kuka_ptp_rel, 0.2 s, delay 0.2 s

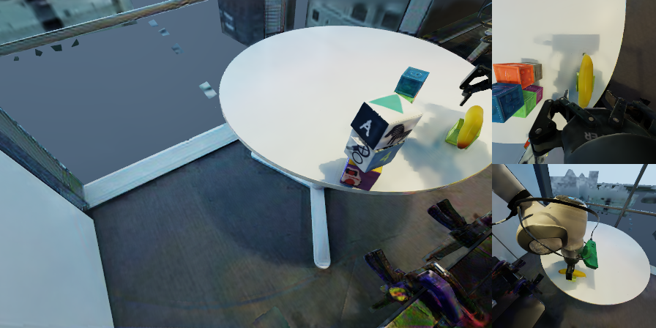R joints -44 20 3 -133 -2 153 -150, 400 -337 109, 0 0 -100, -93 -37 0, 88. Camera 275 413 539, 56 -27 -78, -50 -86 -6

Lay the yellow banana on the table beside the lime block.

PTP_REL {A1 -0.18, A2 1.31, A3 -0.06, A4 0.23, A5 -0.20, A6 1.09, A7 -0.06}
